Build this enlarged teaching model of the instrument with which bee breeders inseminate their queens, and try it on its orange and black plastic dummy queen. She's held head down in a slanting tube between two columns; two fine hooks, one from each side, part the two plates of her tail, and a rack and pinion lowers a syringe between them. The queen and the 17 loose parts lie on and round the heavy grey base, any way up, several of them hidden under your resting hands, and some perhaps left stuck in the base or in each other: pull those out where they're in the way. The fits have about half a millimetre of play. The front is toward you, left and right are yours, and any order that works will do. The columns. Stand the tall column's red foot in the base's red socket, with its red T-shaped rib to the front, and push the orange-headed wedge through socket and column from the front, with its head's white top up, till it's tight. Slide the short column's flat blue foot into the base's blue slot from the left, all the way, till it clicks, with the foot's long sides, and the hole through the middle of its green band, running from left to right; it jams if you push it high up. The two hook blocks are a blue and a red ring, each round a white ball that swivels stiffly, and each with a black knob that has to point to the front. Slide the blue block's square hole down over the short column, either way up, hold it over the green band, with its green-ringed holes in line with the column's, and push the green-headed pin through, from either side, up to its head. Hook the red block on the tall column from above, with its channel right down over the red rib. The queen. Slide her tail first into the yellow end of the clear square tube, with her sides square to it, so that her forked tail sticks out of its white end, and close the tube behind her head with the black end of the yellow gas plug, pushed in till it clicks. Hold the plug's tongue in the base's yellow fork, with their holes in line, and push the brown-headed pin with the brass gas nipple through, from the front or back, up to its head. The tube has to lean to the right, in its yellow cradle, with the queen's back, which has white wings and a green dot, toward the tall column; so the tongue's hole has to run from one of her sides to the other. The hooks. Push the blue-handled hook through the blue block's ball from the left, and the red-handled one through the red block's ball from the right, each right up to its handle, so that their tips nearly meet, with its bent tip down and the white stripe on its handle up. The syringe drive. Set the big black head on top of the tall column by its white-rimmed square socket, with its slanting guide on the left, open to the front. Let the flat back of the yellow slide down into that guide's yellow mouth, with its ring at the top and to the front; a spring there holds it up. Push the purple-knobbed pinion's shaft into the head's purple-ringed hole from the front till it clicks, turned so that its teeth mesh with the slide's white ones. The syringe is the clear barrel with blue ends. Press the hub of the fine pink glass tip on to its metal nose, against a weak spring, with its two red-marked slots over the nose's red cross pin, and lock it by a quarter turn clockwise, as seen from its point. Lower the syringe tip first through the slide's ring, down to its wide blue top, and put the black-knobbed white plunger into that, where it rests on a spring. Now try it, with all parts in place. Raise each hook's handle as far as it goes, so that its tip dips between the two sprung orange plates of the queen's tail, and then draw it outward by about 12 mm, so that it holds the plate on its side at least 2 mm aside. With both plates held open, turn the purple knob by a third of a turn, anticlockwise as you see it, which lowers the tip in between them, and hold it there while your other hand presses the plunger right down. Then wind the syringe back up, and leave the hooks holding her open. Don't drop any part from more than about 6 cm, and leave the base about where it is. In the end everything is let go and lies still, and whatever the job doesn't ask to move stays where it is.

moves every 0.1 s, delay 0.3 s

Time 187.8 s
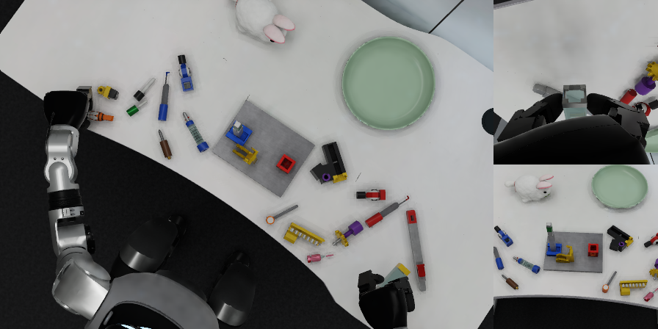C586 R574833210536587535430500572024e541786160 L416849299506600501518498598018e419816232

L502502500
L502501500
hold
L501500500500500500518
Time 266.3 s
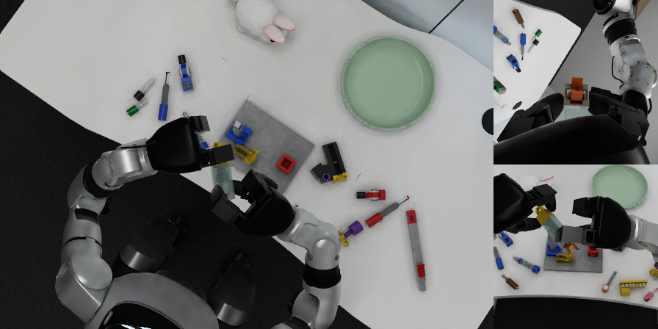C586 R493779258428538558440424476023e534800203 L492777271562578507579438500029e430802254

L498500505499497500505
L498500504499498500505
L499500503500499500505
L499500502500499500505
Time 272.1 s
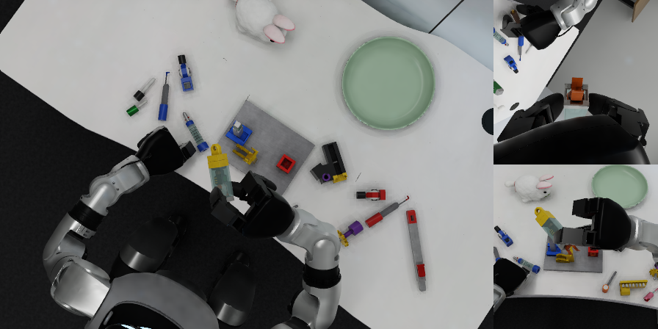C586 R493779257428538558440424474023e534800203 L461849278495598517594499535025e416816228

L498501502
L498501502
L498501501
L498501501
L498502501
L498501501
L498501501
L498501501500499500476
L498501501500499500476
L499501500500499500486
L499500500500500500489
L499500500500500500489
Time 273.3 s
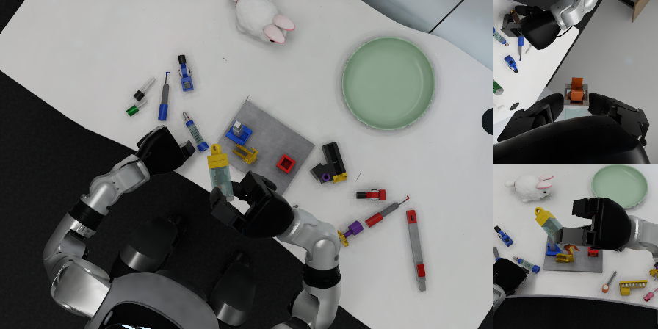C586 R493779257428538558440424474023e534800203 L461850278495599516594499535015e416816228

L500500500500500500489
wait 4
R506487508497504513490 L500491500
R511475515495509526490 L500483499
R520473522490513536490 L501460499
R525477524487514537490 L504441500
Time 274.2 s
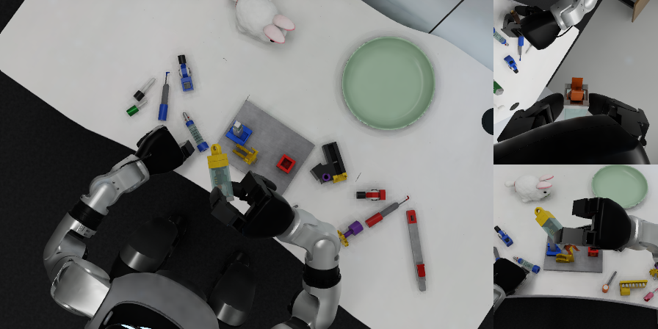C586 R493778257427536558442423475023e533801203 L461850278494598516593500536015e415816228

R528488526484513535490 L505453500501502497490
R530495526482513534490 L505474500501502497490
R530507526479512533490 L503491500
R529515525477511532490 L503494501
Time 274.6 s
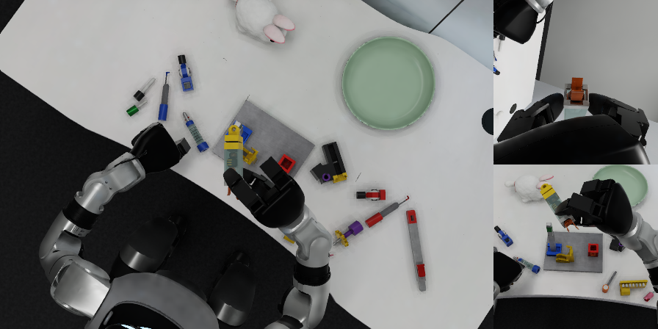C586 R500771266427513567478402495023e529806204 L460836278493598516593501537015e414814229

R524525523475509530490 L504494502
R521531522473508529490 L503494502
R515539518471507527490 L503496501
R511545515471505526490 L502498500
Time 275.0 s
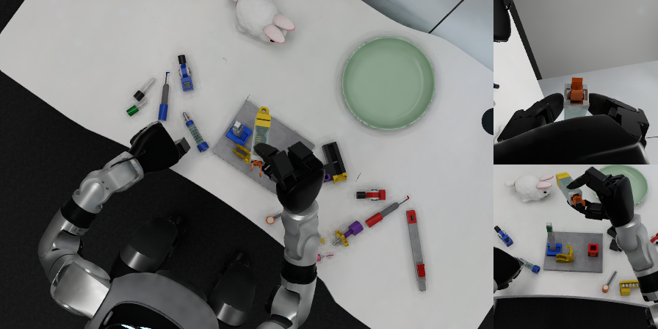C586 R510776275434505575520405524023e523811203 L460835278493599515593501536015e414814230

R503551510469503524490
R497554507469502523490
R489555501468500522490
R484554496469498520490
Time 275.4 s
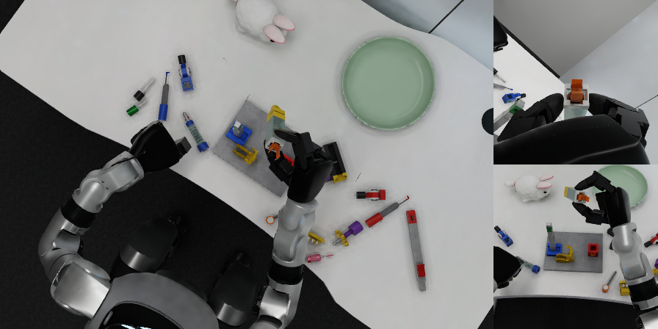C586 R516792281437511577552432552023e517815202 L461834278494598516593500536015e414814231

R481546492473497516490
R479539491477495513490
R479529491482495510490
R480524491485495508490
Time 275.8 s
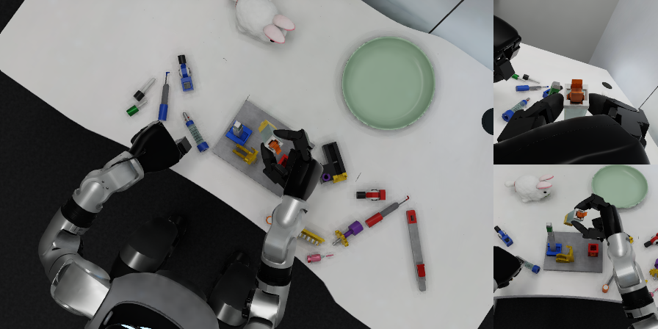C586 R513811280434522572566472570023e512817201 L461834278494598516593500536015e414814231

R481520491488495506490
R481517491489495505490
R483514492491495504490
R484513493492495503490
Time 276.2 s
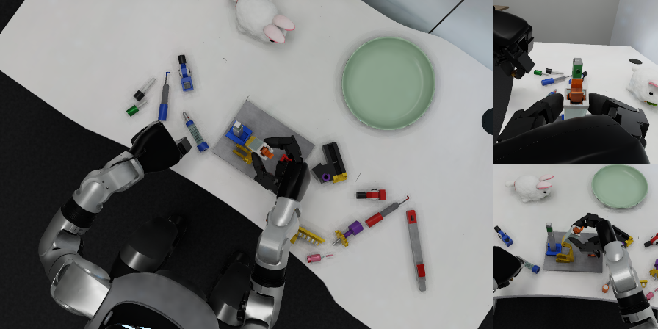C586 R509820277429527565566493574023e510818200 L461834278494599516593500536015e414814231

R485513494494495503490
R485513495494495502490
R486512495494495502490
R486513495494495502490
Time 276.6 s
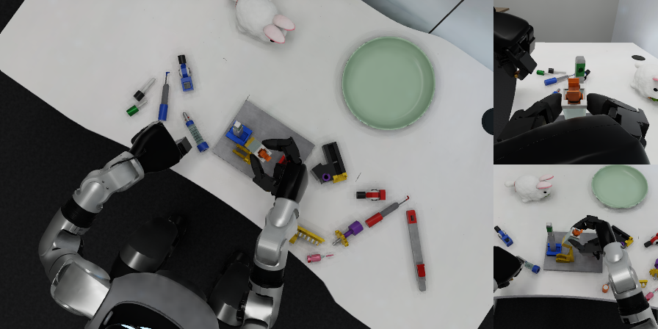C586 R509820277429528565566496575024e510818200 L461834278494599516593499536015e414814231

R486513495494495502490
R487512495495496502490
R487512495495496502490
R487512495495496502490
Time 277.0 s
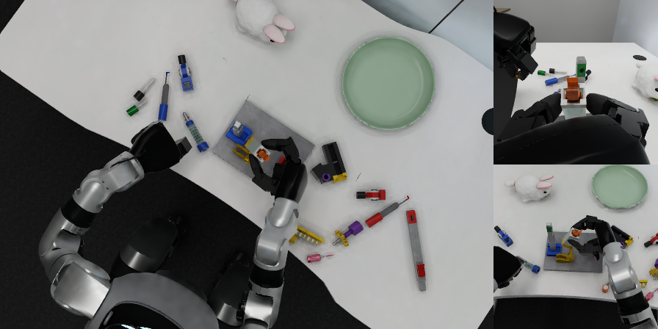C586 R508820277429527564566496575024e510818201 L461834278494599516593499536015e414814231

R487513495495496502490
R487512495495496502490
R487512495495496502490
R487513495494496502490
R487512495494496502490
R487513495494496502490
R491501496496497501490
R494489498497498501490
R496478498499499500490
R499469500503499499490
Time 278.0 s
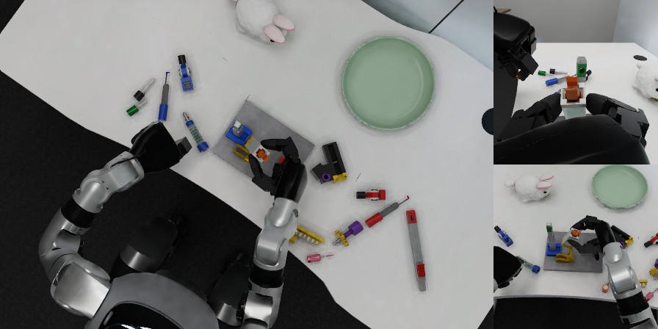C586 R508820276429528564566497575024e510818201 L461834278494599516593499536015e414814231

R499477501503499498490
R500488501502500497490
R498496500
R497496500502499498490
